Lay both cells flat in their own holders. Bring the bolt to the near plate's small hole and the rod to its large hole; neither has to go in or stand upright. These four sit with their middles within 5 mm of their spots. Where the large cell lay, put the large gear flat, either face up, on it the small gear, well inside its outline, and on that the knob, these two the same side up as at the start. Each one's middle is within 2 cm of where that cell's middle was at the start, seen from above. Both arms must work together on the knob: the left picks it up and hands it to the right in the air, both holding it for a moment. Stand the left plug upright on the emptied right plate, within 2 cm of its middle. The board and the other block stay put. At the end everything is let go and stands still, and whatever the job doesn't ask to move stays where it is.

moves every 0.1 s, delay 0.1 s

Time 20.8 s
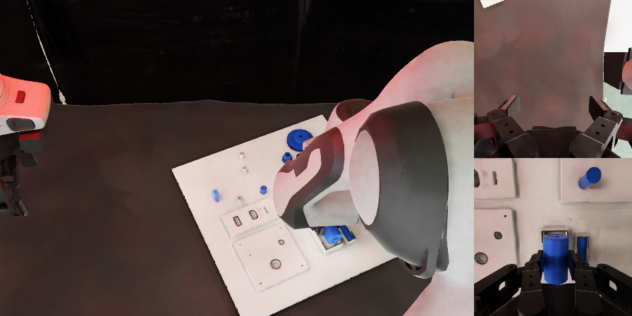C554 R544728374500600500591500541030e547577303 L419671359502600497509497400085e425582243

R500512499
R500512500
R500509500
R500506501
R500503501
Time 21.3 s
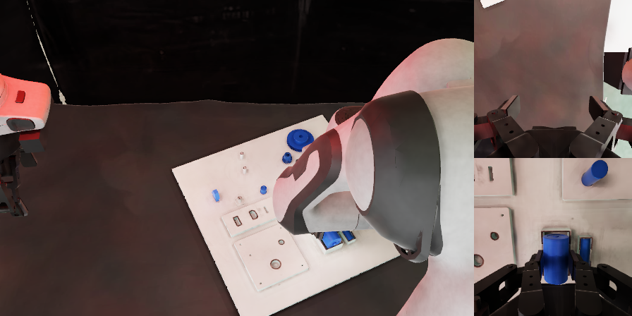C554 R544731374500600500591500541030e547578306 L419671359502600497509497400085e425582243

R500501502
R500501502
R500501502
R500501502
R500501502
R501501502
R501501502
R501500502
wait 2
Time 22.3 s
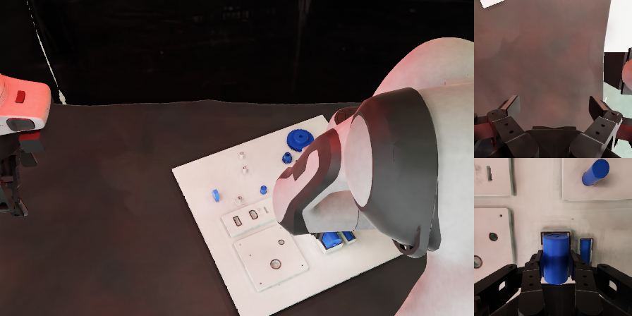C554 R544732374500600500591500541030e547578307 L419671359502600497509497400085e425582243

hold
hold
hold
R500499499500500500514
R500499499500500500512
R500492499500500500512
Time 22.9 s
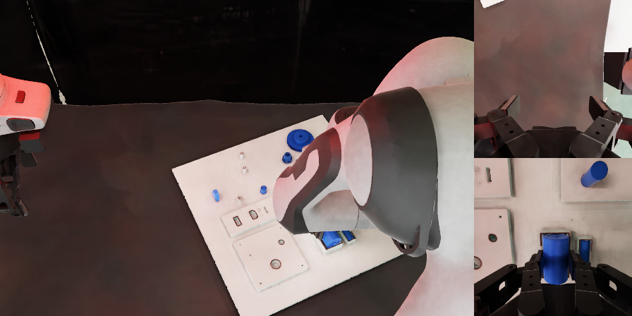C554 R544732374500600500591500541033e547578307 L419671359502600497509497400085e425582243

R500484499500500500505
R500471504500502500500
R500459509500504500500
R500456524500511500488
R500457538500518500488
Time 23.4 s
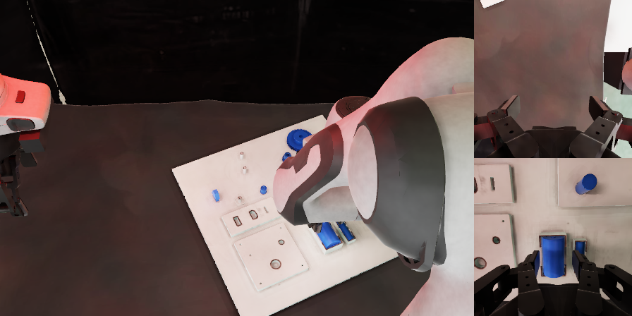C554 R544726377500600500592499539040e547577304 L419671359502600497509497400085e425582243

R500470549499523501492
R500483555499526501500
R500495549498524501500
R500504542497520501500
R500510526496513501500
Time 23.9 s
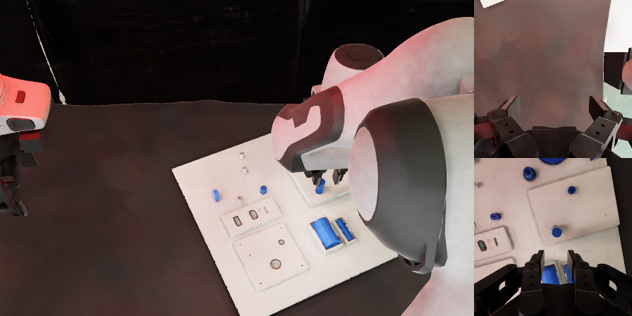C554 R544716395501600503599499513030e547577305 L419671359502600497509497400085e425582243

R500513514496508501500
R500512505497504501500
R499510501497503501500
R499505500
hold
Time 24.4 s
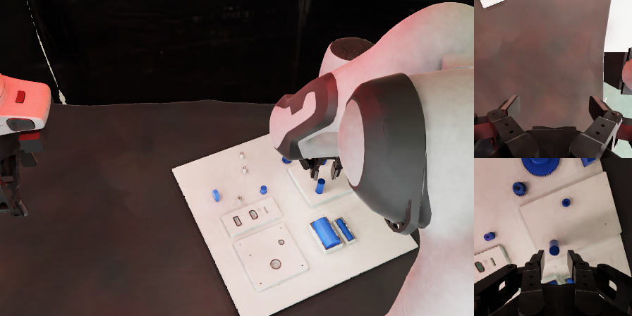C554 R544720400501600500600499505030e547580313 L419671359502600497509497400085e425582243

hold
R499498501
R499498500
hold
R498499498
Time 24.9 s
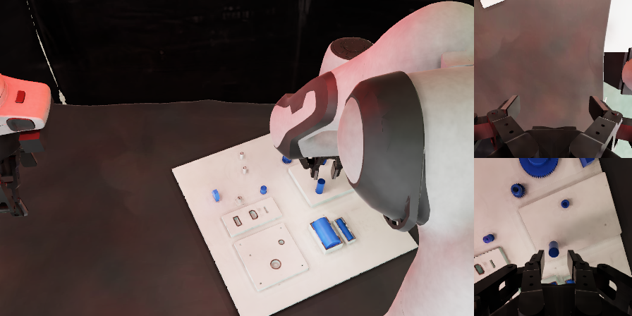C554 R544720400501600500600499504030e547580314 L419671359502600497509497400085e425582243

R498499499
R498499499
hold
hold
hold
